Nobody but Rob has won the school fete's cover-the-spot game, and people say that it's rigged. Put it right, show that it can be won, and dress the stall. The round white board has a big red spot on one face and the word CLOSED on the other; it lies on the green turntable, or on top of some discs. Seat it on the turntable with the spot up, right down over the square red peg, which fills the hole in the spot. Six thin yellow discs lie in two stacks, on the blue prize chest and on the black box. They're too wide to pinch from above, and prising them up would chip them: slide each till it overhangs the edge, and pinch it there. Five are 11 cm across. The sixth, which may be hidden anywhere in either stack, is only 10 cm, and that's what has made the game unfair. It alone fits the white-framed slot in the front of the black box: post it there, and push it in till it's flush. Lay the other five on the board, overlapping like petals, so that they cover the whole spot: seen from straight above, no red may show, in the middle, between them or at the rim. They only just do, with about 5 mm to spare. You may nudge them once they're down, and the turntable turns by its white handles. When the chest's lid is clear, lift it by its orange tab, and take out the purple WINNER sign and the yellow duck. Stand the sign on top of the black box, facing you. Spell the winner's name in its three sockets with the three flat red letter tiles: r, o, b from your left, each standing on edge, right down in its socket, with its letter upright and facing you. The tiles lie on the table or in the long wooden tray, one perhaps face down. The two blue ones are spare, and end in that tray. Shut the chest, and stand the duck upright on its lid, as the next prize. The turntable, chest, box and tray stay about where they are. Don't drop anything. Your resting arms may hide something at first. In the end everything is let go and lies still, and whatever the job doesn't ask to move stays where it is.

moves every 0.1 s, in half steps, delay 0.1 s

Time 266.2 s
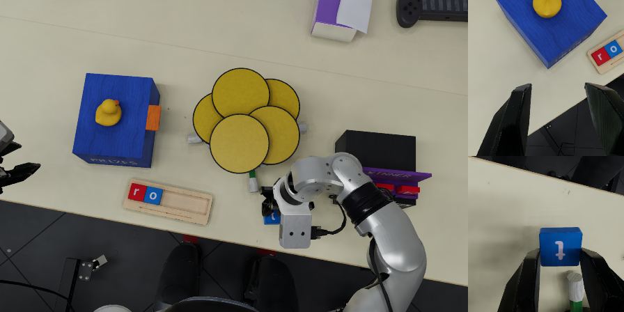C576 R518702271475594476404473499031e558651252 L422662290535584541574502433044e417628229

R419484504494518499490
R416484505494518499490
R442488504496512499490
R449494511510514490490e471476517
R448500517525514481490e467470518
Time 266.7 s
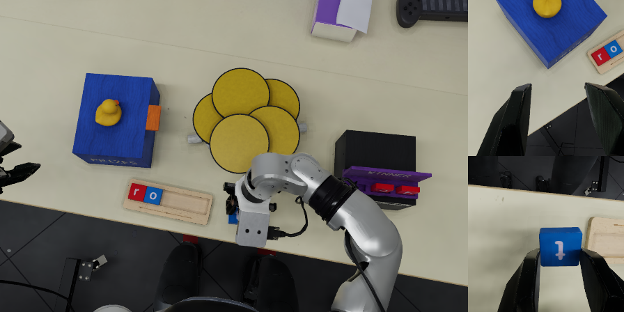C576 R502700271473593475404475510031e549651257 L422662290535584541574502433044e417628229

R436510520536514475490
R439520523538518473490
R440518529540518473490
R445516532538518475490
R466508528527514483490
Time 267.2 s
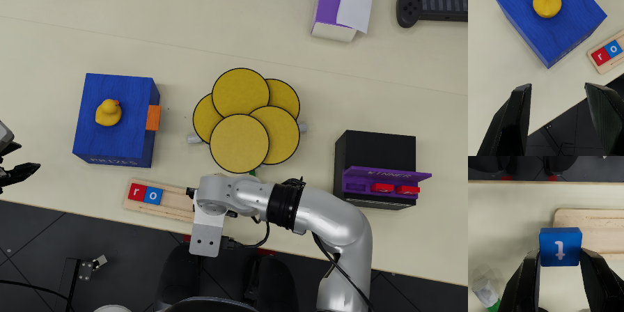C576 R488703273490599498401490514031e537648260 L422662290535584541574502433044e417628229

R475510529524514486490
R477510529524514486490
R470510524524510486490
R483502519517508491490
R497504519511506496490e482488499
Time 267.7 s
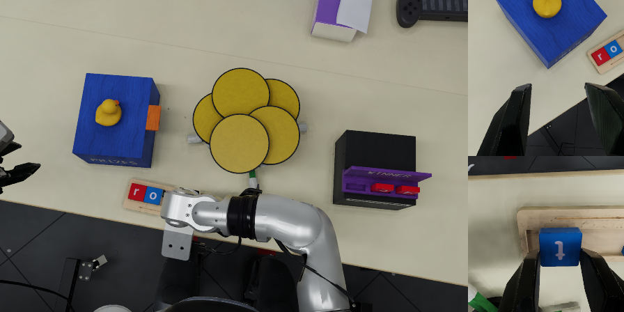C576 R481707276501599514402499520031e525649260 L422662290535584541574502433044e417628229

R501510514506502499490e490492500
R499514506
R499514504
R498508502
hold
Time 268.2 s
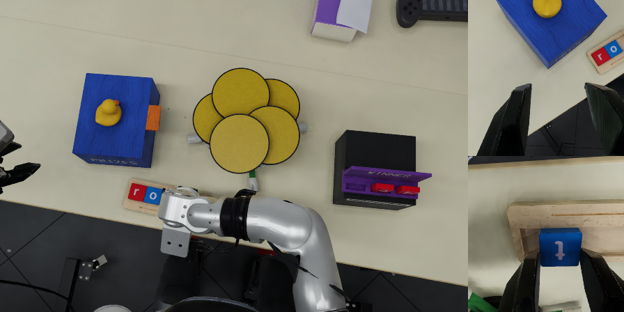C576 R481710278503598517402499521031e522649260 L422662290535584541574502433044e417628229

R498498498
R497498494
R497500494490502502490
R498502498478502504490
R498502500467502508490
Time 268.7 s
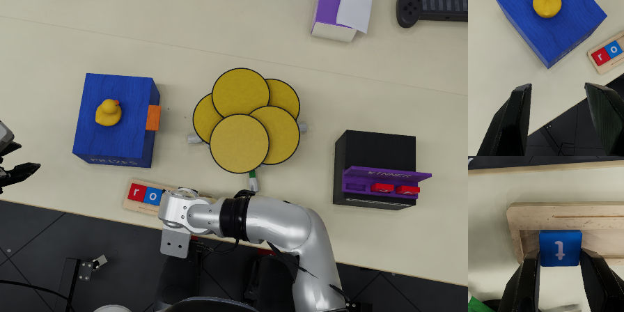C576 R481710277503599517402499521031e522649260 L422662290535584541574502433044e417628229

R498504498465500508490
R498502498477500506490
R498500498489500504490
hold
hold
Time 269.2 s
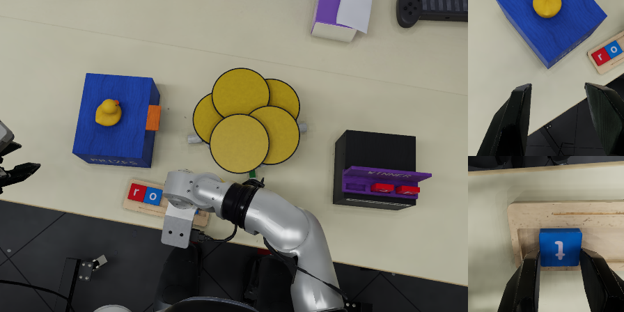C576 R481711277499600499402500522031e521651259 L422662290535584541574502433044e417628229

hold
hold
hold
hold
hold
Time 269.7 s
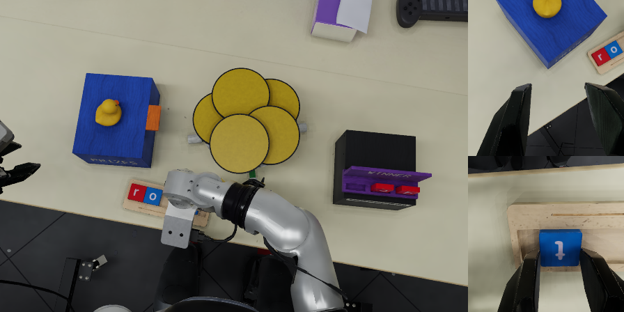C576 R480711277499600498402499522031e521651259 L422662290535584541574502433044e417628229

hold
hold
R500498502500500500514
R500498502500500500511
R500498502500500500507
hold
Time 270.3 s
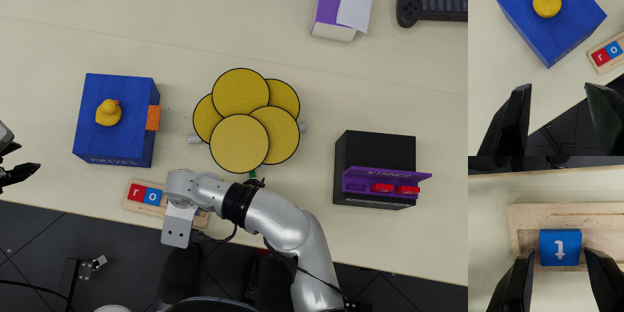C576 R480711277498600497402499522041e521651259 L422662290535584541574502433044e417628229

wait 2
R499468508500504502500
R499438514499506506500
R490414536493514518500
R484408550488522526500
R478434545487530527500
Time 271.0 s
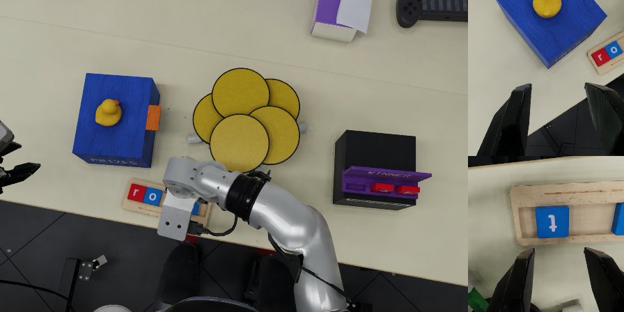C576 R480701281493600495404495527041e523647260 L422662290535584541574502433044e417628229

R474462527488534523500
R478486514489538518500
R481496509490542514500
R482502503490544512500
R482506501490544512500
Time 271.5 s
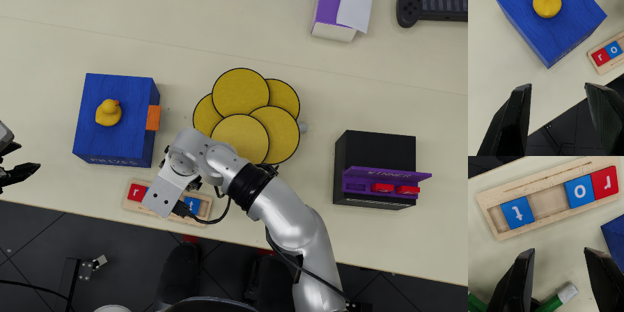C576 R475694286476597491416484553041e522646260 L422662290535584541574502433044e417628229

R482508501488542512500
R480510502488542512500
R478512500490544512500
R475514494490542512500
R475514494490542512500
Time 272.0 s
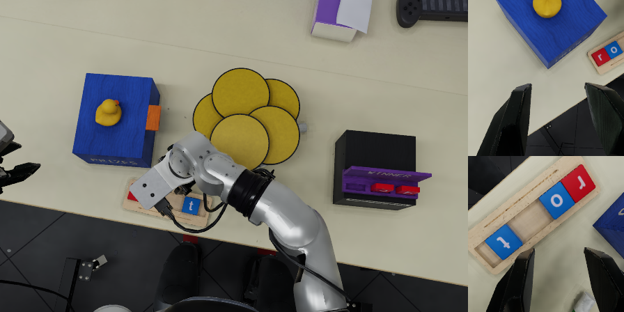C576 R470697285465593492439483578041e523649260 L422662290535584541574502433044e417628229

R475514496490542512500
R475514496490542512500
R475514494490542512500e493512495
R475512496490542510500e491512496
R477514494488540510500
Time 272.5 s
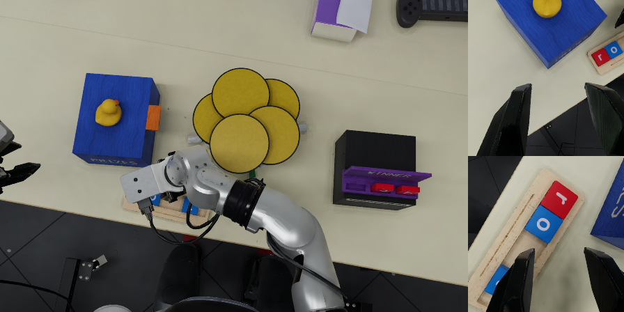C576 R465700284454589498469486594041e522653259 L422662290535584541574502433044e417628229

R477516496488540510500
R479514498490542512500
R479512498492540510500
R481510495492532510500
R486506501495528507500
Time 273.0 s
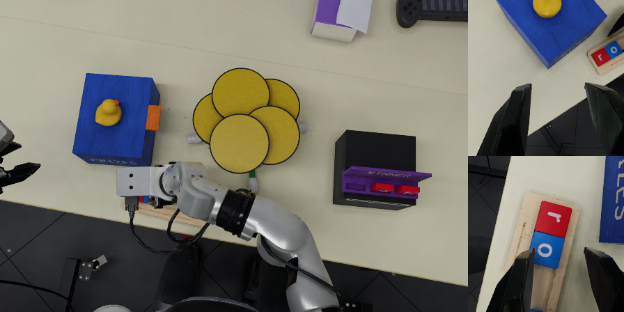C576 R460704283448585505499494600041e519658257 L422662290535584541574502433044e417628229

R486506499495524507500
R486506499495524507500
R486506499495522507500
R487506498497518505500
R494502499498510502500
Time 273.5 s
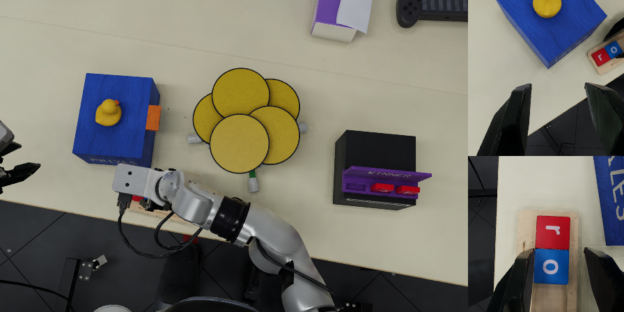C576 R457706282445583511518499598041e517662255 L422662290535584541574502433044e417628229

hold
hold
hold
hold
R492508499
R487514498
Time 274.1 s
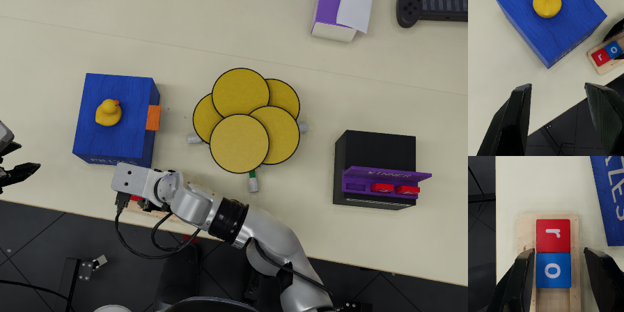C576 R456706282445582512522500598041e516662254 L422662290535584541574502433044e417628229

R490518502502502500500
R494512501
R495512505
R492512503
R492516503
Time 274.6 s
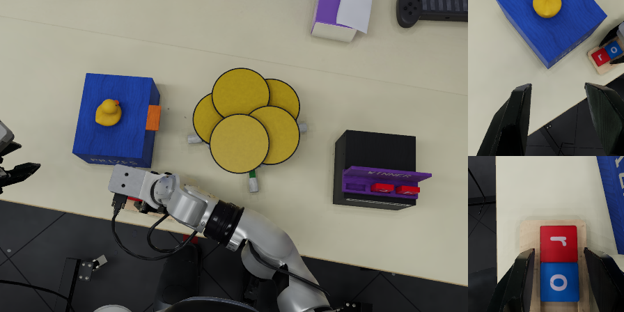C576 R454709282444582512523501597041e514663253 L422662290535584541574502433044e417628229

R492514503504502497500
R494510503
R498506502
R503504504
R504504501
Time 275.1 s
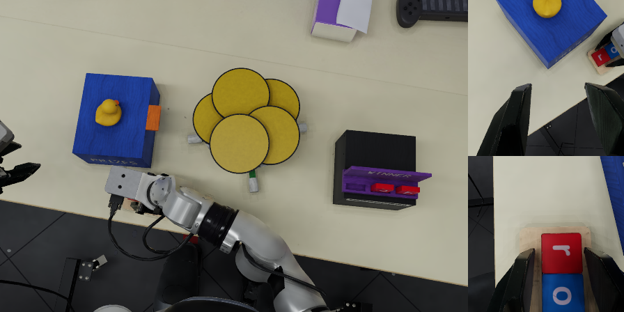C576 R452710282444582513523501597041e512663252 L422662290535584541574502433044e417628229

R504504501502500498483
R504504501502500498483
R504504499500498498490
R502504500500498498492
R502504500500500498492
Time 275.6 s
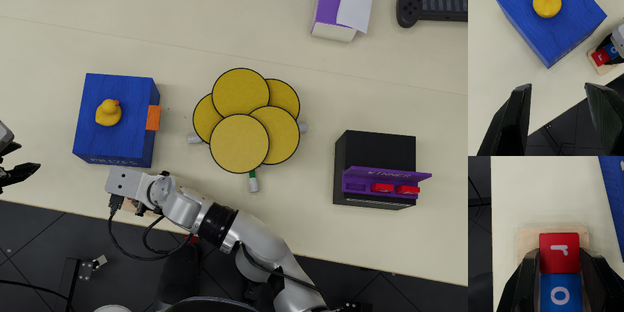C576 R452710282444582514524500597032e512663252 L422662290535584541574502433044e417628229

R504504501500500498492
R502502500
hold
R502502500
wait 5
R502498500
R502492500
R502486500
R502482502
